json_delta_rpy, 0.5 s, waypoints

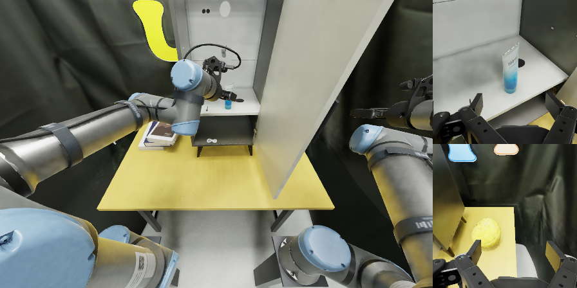R 375 -541 434, 85 1 -52, 0 -100 -1, 88. L 514 -26 426, 74 -34 -58, -42 -91 0, 88. Camera -114 -1 759, 71 0 -71, 0 -100 0

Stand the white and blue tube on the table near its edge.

{"left": {"position": {"x": 73.9, "y": -33.4, "z": -64.9}, "rotation": {"roll": -0.6, "pitch": -0.1, "yaw": 0.0}}}
